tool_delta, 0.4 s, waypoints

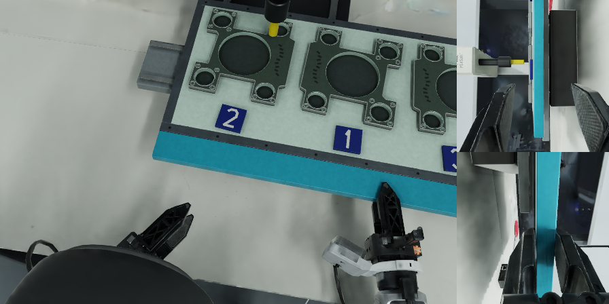R 215 569 185, 0 1 100, 0 -100 1, 14. L -58 568 151, 69 1 73, -1 100 -1, 46. Camera 682, 0 92 40, 100 0 0

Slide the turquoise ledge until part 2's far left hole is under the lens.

R451502478500496500486 L500500500500500500501
